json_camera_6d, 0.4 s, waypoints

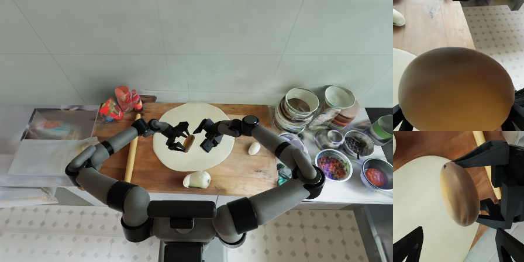R 16 28 1040, -64 31 70, -67 -68 -31, 66. L -42 63 1106, 76 56 33, -27 74 -61, 73. Camera 1236, -1 -51 -86
{"right": {"position": [0.016, 0.028, 1.040], "rotation": [-0.378, 0.663, -0.646, -0.666, -0.680, -0.307], "gripper": 0.066}, "left": {"position": [-0.042, 0.063, 1.106], "rotation": [0.589, -0.377, -0.715, -0.271, 0.741, -0.614], "gripper": 0.073}}

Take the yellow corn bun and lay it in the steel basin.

{"right": {"position": [-0.012, 0.043, 1.072], "rotation": [-0.373, 0.664, -0.649, -0.687, -0.667, -0.288], "gripper": 0.068}, "left": {"position": [-0.042, 0.062, 1.105], "rotation": [0.591, -0.376, -0.714, -0.273, 0.739, -0.616], "gripper": 0.071}}
